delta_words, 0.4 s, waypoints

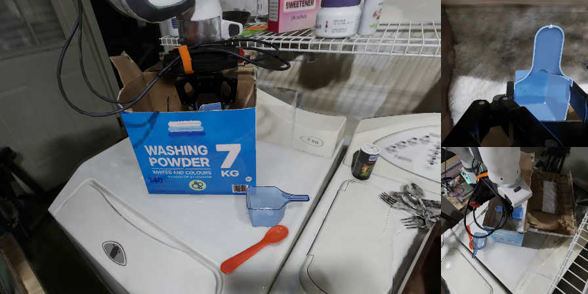R -46 260 519, -1 100 6, -100 -1 7, 57. Camera 446, -5 57 82, 100 8 0

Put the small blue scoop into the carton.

R left 3 down 37 tipright 1 close 41
